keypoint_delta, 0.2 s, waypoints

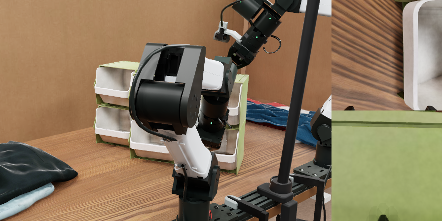R 171 221 1179, -57 80 19, 30 -1 95, 0. L 105 367 1000, -1 79 61, 29 -58 76, 44. Camera 489, 0 27 96, 100 0 0

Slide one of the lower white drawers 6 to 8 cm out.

R499516501505505496505505496 L506492507507499497515497504
